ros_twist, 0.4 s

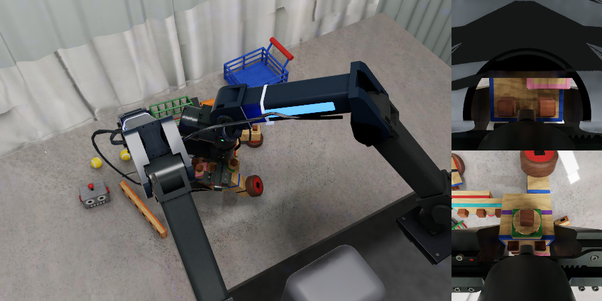R 344 80 172, 18 2 -98, -80 58 -14, 63. L 362 95 127, -39 -69 -62, -81 58 -14, 63. Camera -169 354 1037, 51 -29 -81, -51 -86 -1

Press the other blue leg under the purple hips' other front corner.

right_twist: {linear: {x: 0.000, y: 0.000, z: 0.001}, angular: {x: 0.01, y: 0.00, z: 0.00}}
right_gripper: {position: 0.028}
left_twist: {linear: {x: -0.001, y: 0.000, z: -0.001}, angular: {x: 0.00, y: 0.00, z: 0.00}}
left_gripper: {position: 0.022}
